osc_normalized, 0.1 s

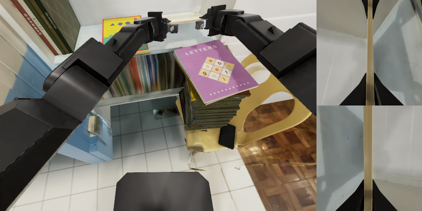R 851 -173 98, 81 46 -35, 36 7 93, 9. L 827 -25 97, 74 -63 -24, -36 -7 -93, 9. Base. Camera 220 23 445, 50 0 -87, -1 -100 -1

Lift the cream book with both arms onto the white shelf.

[-0.017, -0.004, -0.043, -0.015, 0.050, -0.003, 0.45, -0.004, 0.018, -0.049, 0.017, 0.048, 0.007, 0.45, 0.000, 0.000, 0.000]
